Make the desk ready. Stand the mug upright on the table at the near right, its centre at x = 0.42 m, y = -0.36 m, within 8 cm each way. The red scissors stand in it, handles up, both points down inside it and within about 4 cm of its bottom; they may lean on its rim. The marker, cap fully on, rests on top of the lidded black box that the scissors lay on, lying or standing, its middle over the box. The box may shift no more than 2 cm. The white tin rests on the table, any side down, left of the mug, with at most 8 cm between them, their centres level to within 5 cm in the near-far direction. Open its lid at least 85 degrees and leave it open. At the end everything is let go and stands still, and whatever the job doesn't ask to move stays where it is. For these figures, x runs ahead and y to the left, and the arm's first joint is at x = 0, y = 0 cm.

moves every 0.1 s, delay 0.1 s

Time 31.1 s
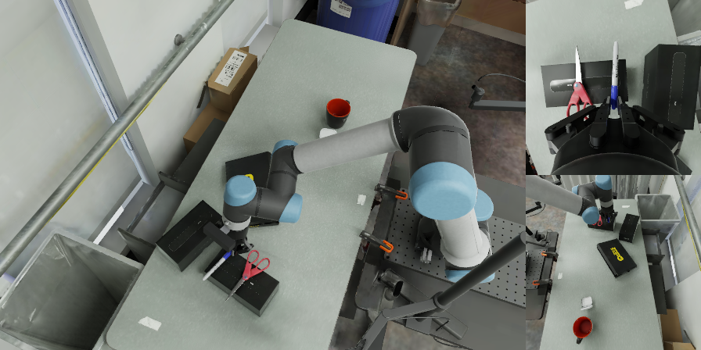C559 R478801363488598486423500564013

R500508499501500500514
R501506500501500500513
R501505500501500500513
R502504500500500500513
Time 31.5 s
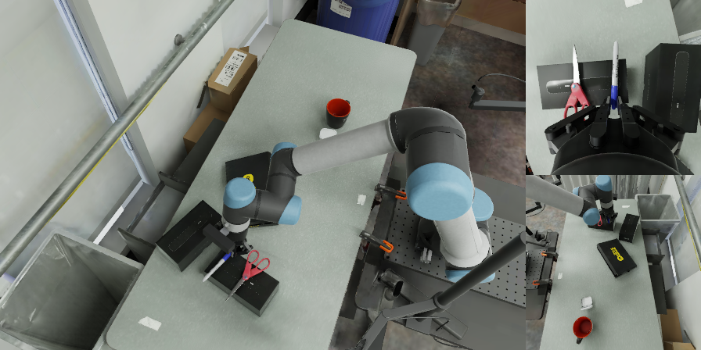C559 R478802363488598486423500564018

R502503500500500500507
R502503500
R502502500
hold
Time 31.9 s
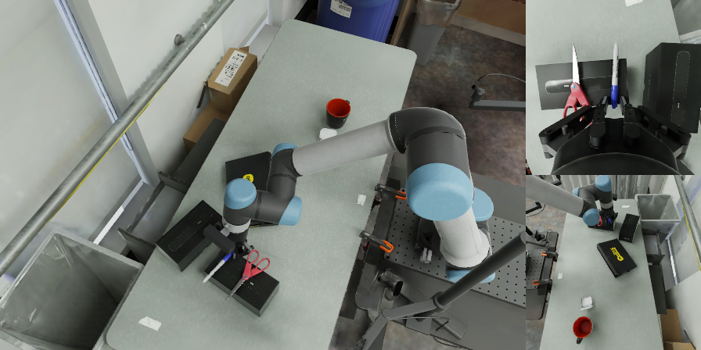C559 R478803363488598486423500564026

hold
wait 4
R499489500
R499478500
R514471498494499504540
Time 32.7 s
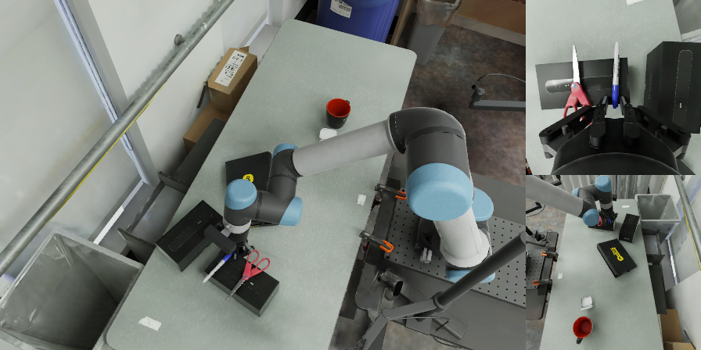C559 R478803363488598486423500564026

R529466495489497508540
R546472493483496513540
R558480491478495517540
R557487491479495517540
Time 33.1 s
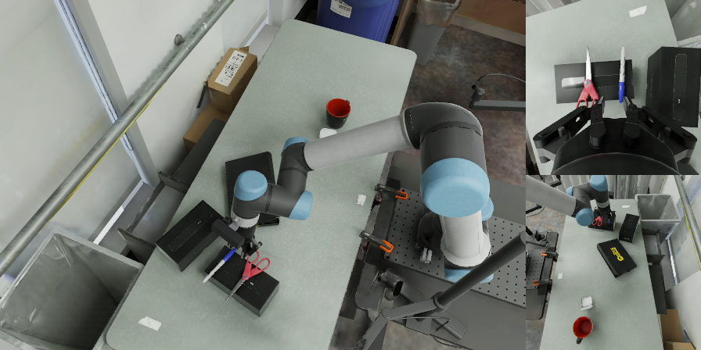C559 R486796361482595476422501562053

R552492491481496516532
R537494494486497512519
R524495496491498508519
R513496498495499505509
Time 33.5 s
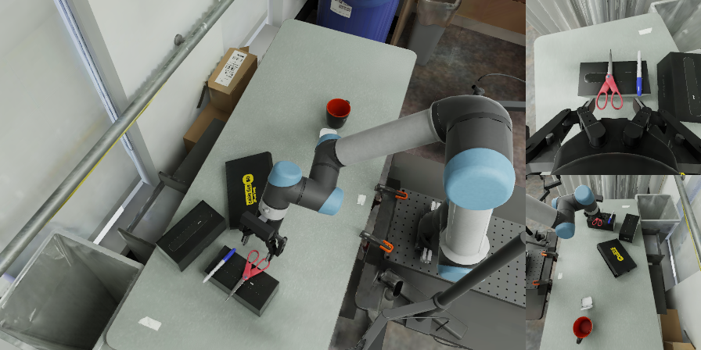C559 R497795359473589462420501560079

R506497500498499503500
R502497501
R501497501
R500498501
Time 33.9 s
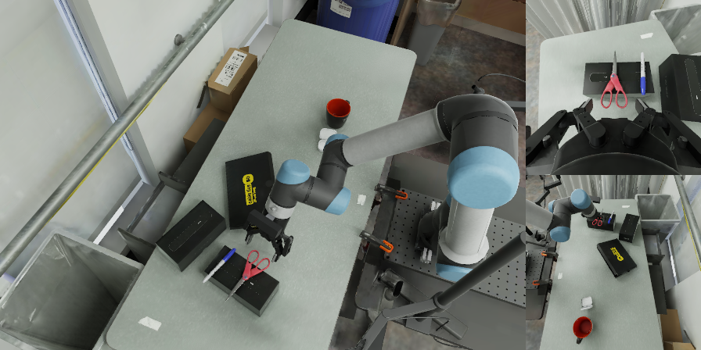C559 R499795359471587459419501559085

hold
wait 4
R499512499
R498525497500501499500
R496532494
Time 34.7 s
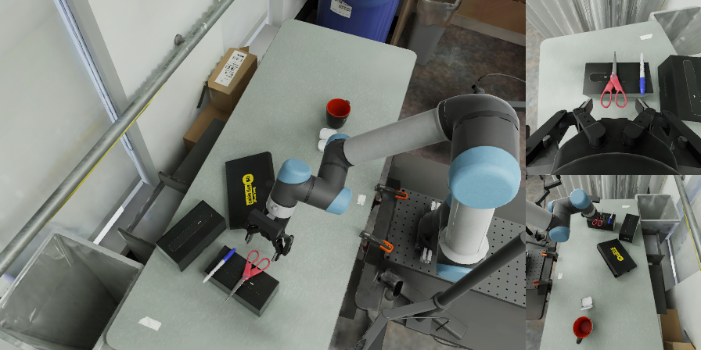C559 R499795359470586460419499559085

R495536491
R495532491
R496527491
R497520492
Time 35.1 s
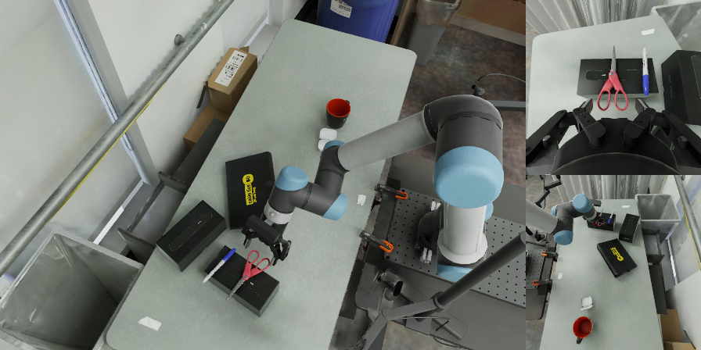C559 R498802358470587460419500559085

R498515493
R499511495
R499508496
R500506497500501500460
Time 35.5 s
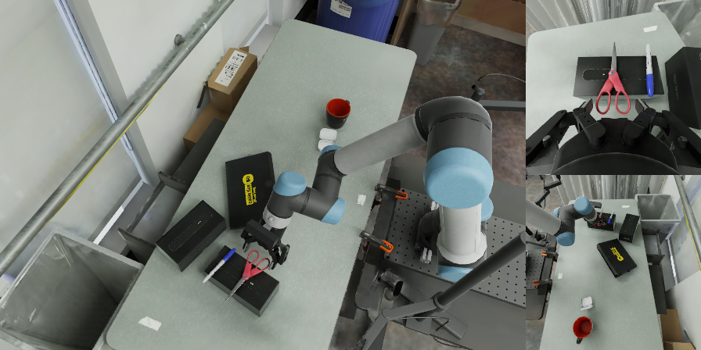C559 R497806357470587460420500559085

R500504497500501500460
R500503498500501500460
R501503498
R501503498500500499460
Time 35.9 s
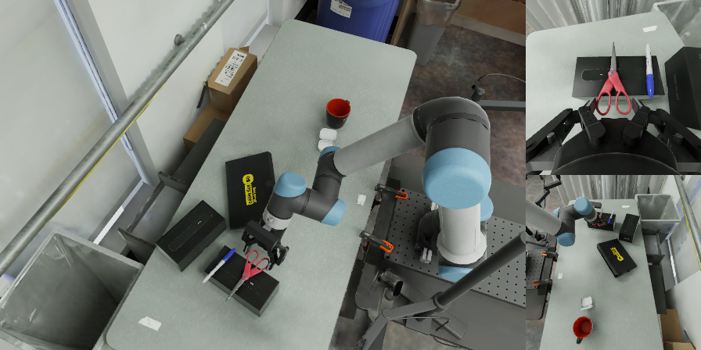C559 R497806356469587460420499560067

R501503498500500499460
R501503498500500499460
R501503498500500499460
R501489498
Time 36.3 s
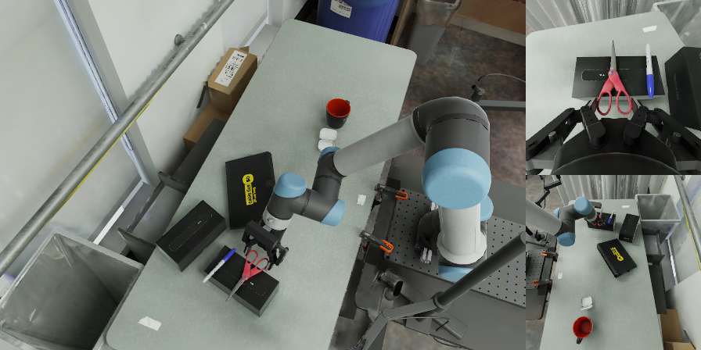C559 R497806356469587460420499560067

R501476499
R501464499
R500456499
R500463500
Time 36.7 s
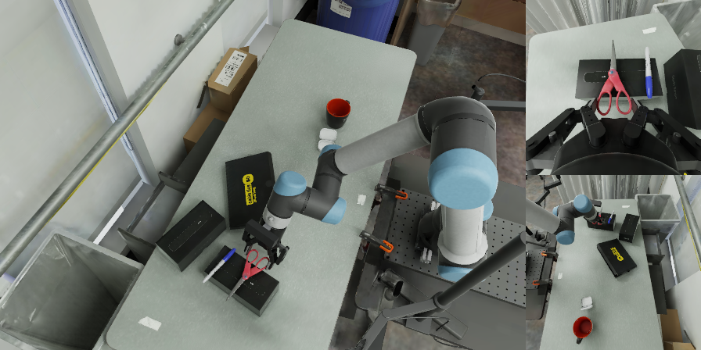C559 R497801356470587460420500560067

R500473500
R500483500
R499490500
R499494500
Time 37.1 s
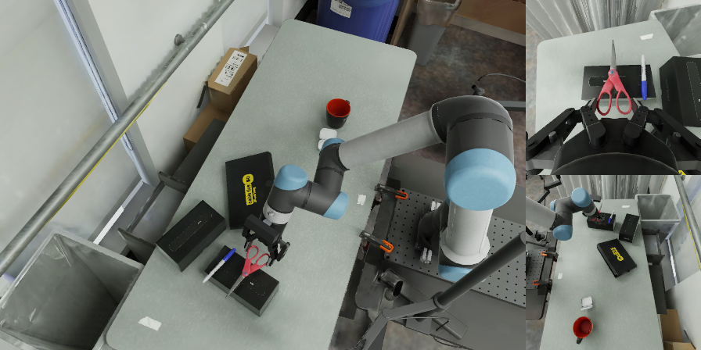C559 R497795356470587460420500560067

R499496500
R499498500
hold
hold
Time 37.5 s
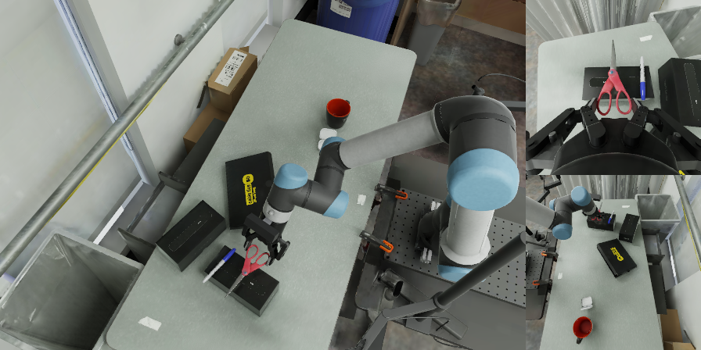C559 R497794356470587460420500560067

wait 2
R511496522503500497490
R523492544507500495490
R535487568510500492490
R544484585513499491490
R550482594514499489490
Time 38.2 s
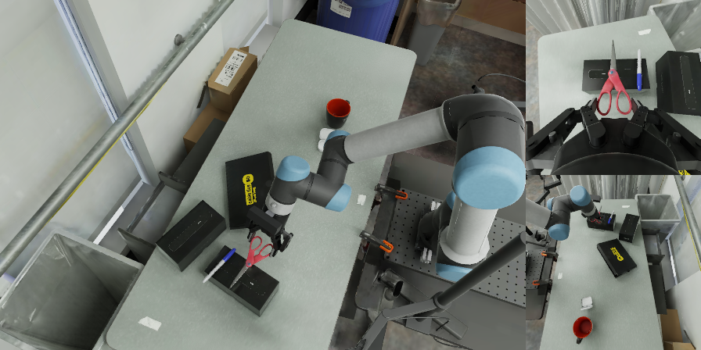C559 R502792367474590466420500560067

R553481599515499489490
R555480601516499488490
R555480602516499488490
R556480602516499488490
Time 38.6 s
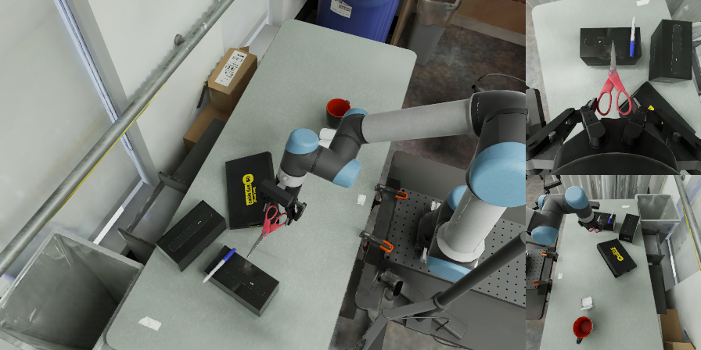C559 R513788387481595476420499560067

R555479603516499488490
R555478603516499488490
R555478603516500488490
R555478603516500488490
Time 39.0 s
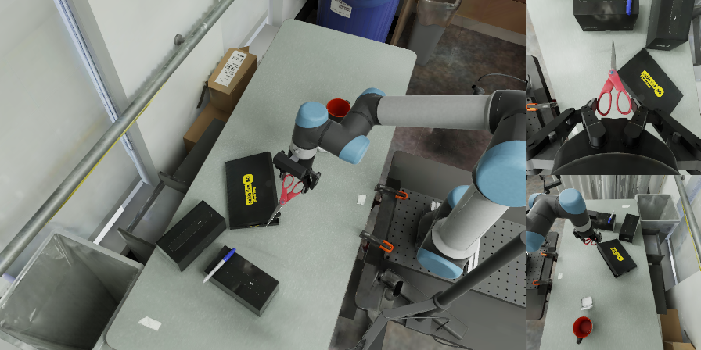C559 R528782415492599491419499559067

R555478603516500489490
R555477603516499489490
R555477603516499489490
R555477603516499488490
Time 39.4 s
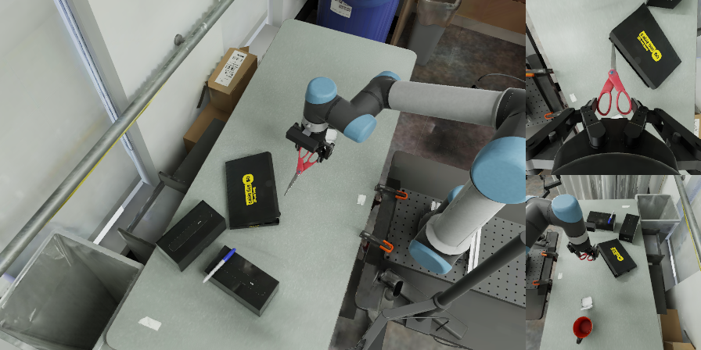C559 R540777439502600504419499559067

R555477603516499488490
R555477603516500488490
R555478603515500488490
R554478603515500488490
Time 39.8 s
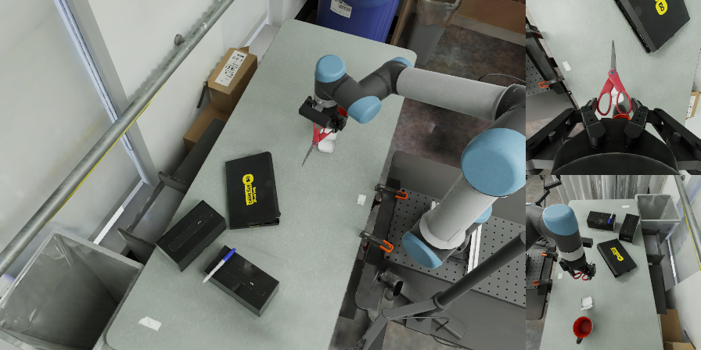C559 R554771464511598517419499558067

R554479603515500488490
R555481604515499489490
R555483604514499489490
R554489602512499491490
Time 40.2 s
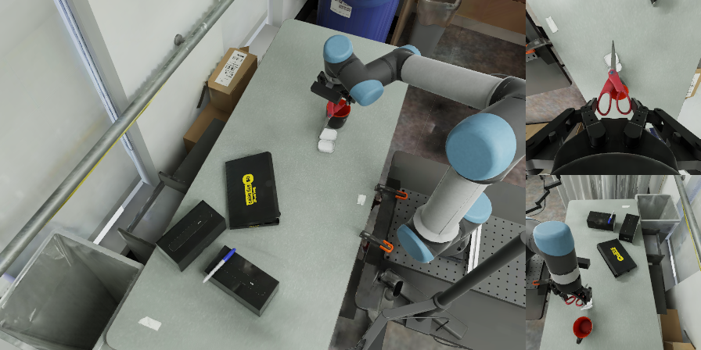C559 R566766488520593530418499558067

R554495600509500492490
R547501587506500495490
R541505574504500497490
R529506552
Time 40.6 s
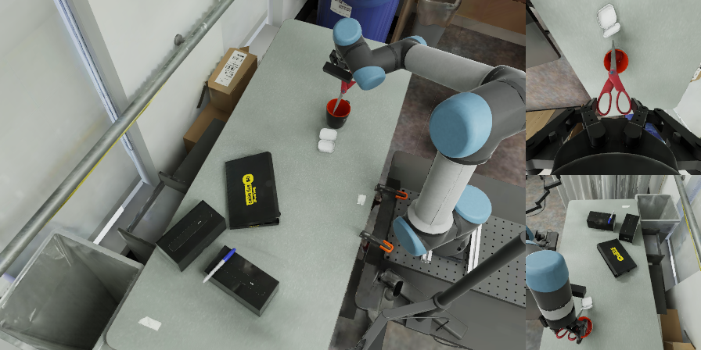C559 R578764510525590537418500557067

R519505533
R511504518
R506503509
R504503505
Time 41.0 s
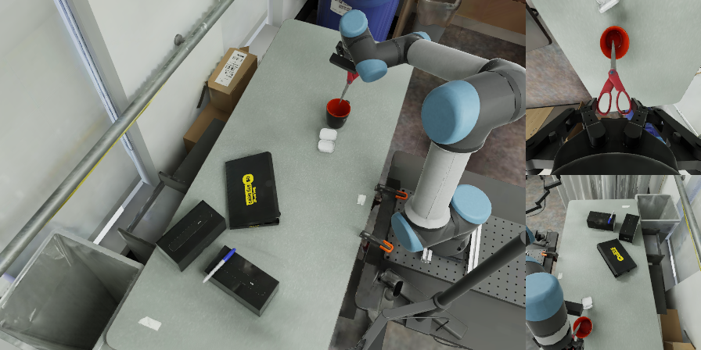C559 R582765518526589538418499557067

R502502502
R501502501
hold
hold
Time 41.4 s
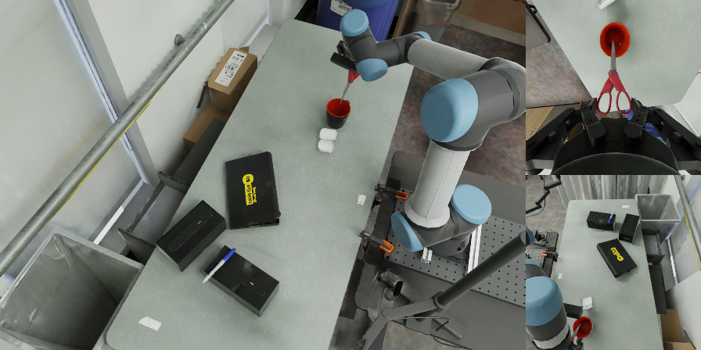C559 R583766519526589538418500557067

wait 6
R498514497
R497528495
R495546493
R494561491
R494562491
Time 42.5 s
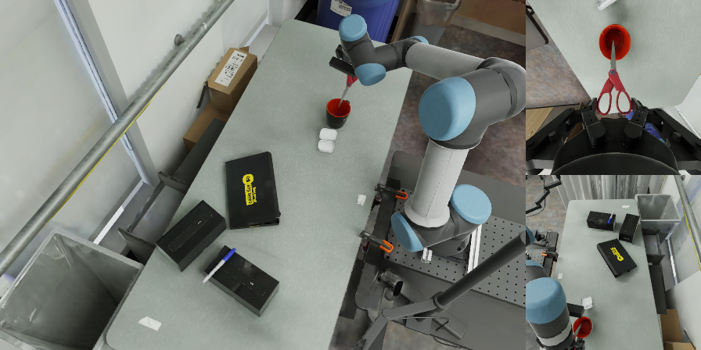C559 R582773518526589538418499557067

R494559491
R496548493
R497538494
R498527496
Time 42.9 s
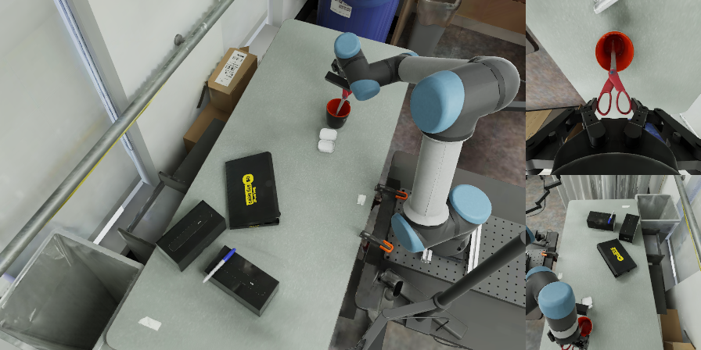C559 R581786516526589538418499557067

R499519497
R500513498500500499518
R500510498499500499518
R500507498499500499518
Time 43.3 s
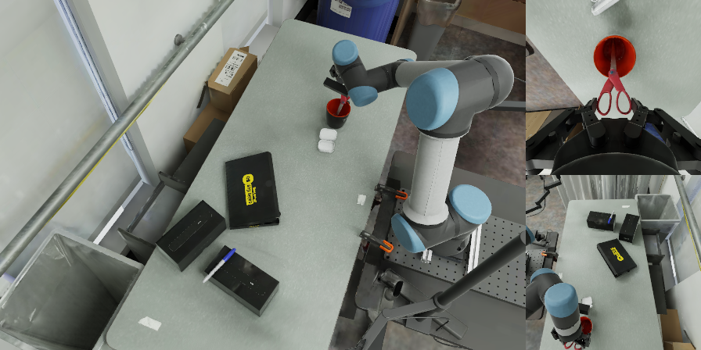C559 R580790515526589538418499557067

R500505499500501499518
R501504499500501500516
R501503499
R501502500
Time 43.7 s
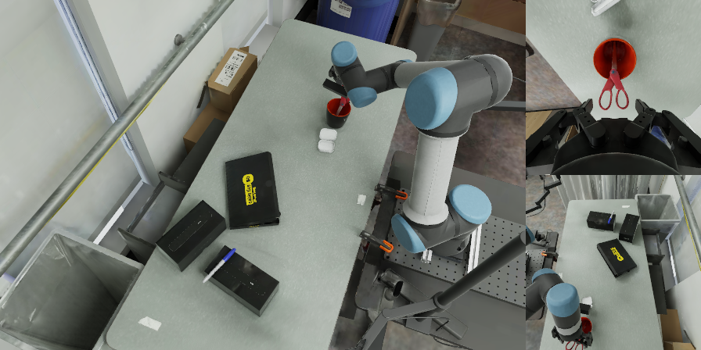C559 R580791515526589537418500557085

hold
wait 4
R498488496
R495476492
R491458487
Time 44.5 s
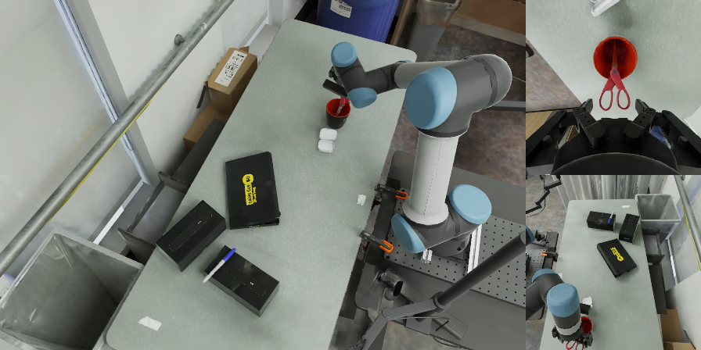C559 R580791514526589537418500558085

R487442482
R486439482
R486440482
R490455487
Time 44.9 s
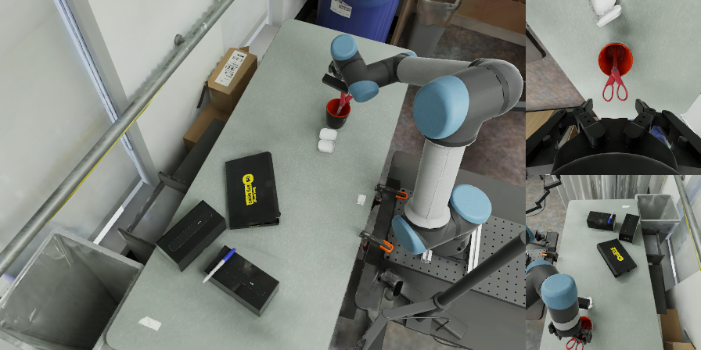C559 R578780511526589537419500558085

R493468491
R495480495
R497488498
R498492499
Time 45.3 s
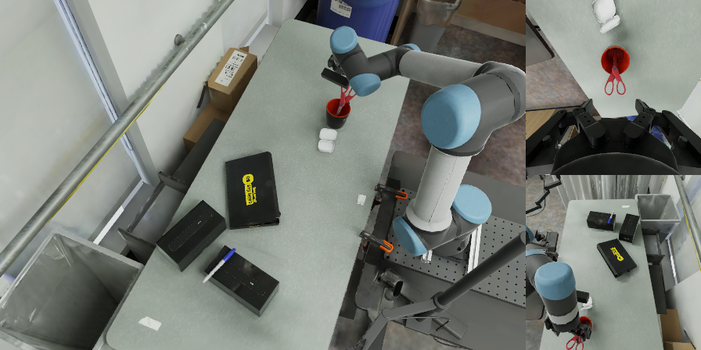C559 R576772508526589537419500558085

R498494500
R498495500
R499496500
R499498500
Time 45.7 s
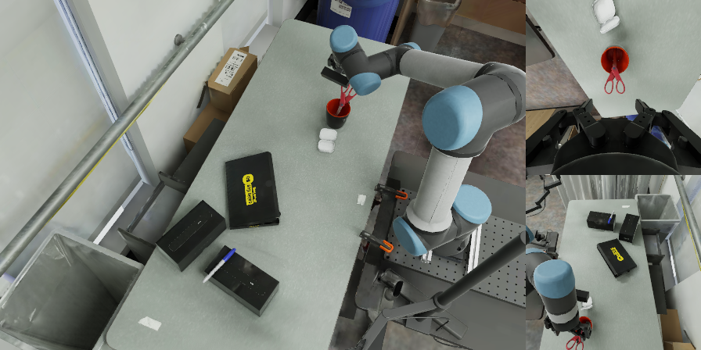C559 R576771508526589537418500558085

hold
hold
hold
hold
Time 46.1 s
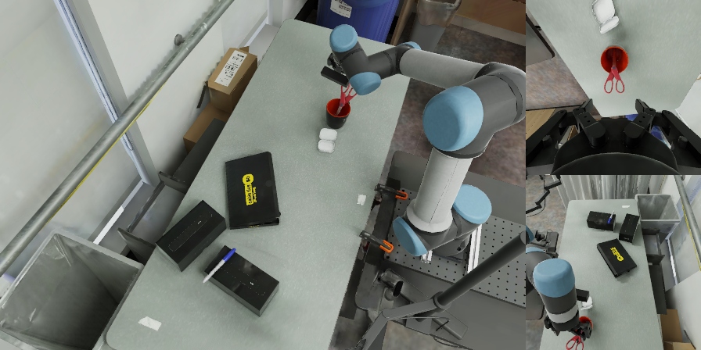C559 R576770508526589537418500558085

hold
hold
hold
hold
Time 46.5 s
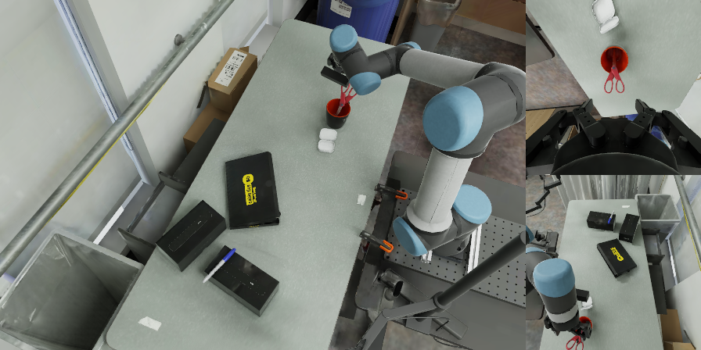C559 R576770508526589537418500558085

hold
hold
hold
hold
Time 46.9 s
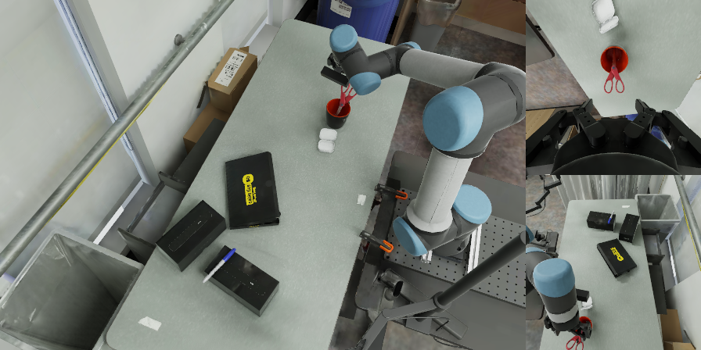C559 R576770508526589537418500558085

hold
hold
hold
hold
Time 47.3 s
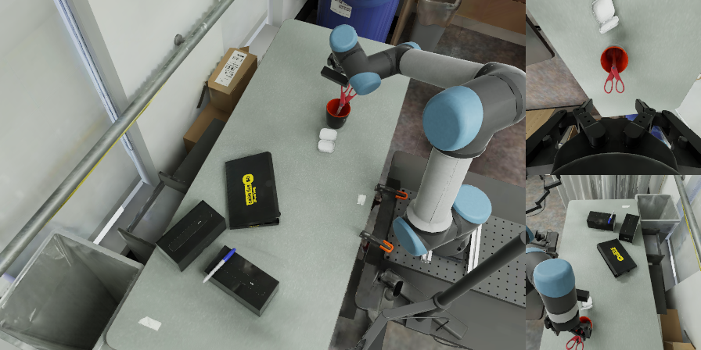C559 R576770508526589537418500558085

done
